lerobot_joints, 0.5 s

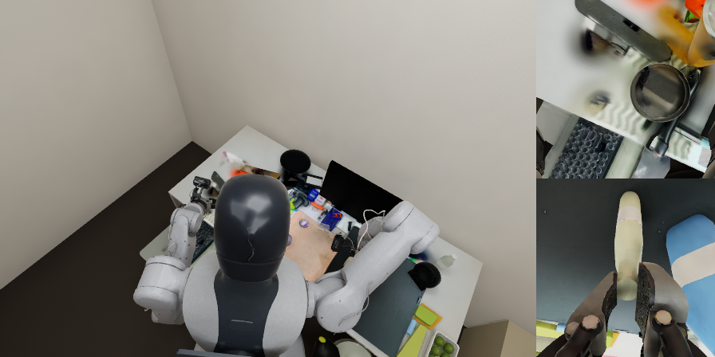R joints 59 -58 -113 -115 -18 -17 4, 269 -433 135, 0 0 -100, 94 -33 0, 14. L joints 88 -84 -92 -126 78 -7 -64, 459 241 231, 80 -12 -58, -16 -99 -2, 121. Camera -171 -49 1332, 57 3 -82, 9 -100 3
{"right_j1.pos": 59.2, "right_j2.pos": -57.7, "right_j3.pos": -112.6, "right_j4.pos": -115.0, "right_j5.pos": -18.4, "right_j6.pos": -16.5, "right_j7.pos": 4.4, "right_grip.pos": 12, "left_j1.pos": 88.5, "left_j2.pos": -83.6, "left_j3.pos": -92.4, "left_j4.pos": -126.3, "left_j5.pos": 78.5, "left_j6.pos": -7.0, "left_j7.pos": -64.2, "left_grip.pos": 100}

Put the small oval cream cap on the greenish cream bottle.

{"right_j1.pos": 59.4, "right_j2.pos": -57.7, "right_j3.pos": -112.7, "right_j4.pos": -114.8, "right_j5.pos": -18.2, "right_j6.pos": -17.5, "right_j7.pos": 4.4, "right_grip.pos": 29, "left_j1.pos": 88.5, "left_j2.pos": -83.6, "left_j3.pos": -92.4, "left_j4.pos": -126.3, "left_j5.pos": 78.5, "left_j6.pos": -7.0, "left_j7.pos": -64.2, "left_grip.pos": 100}
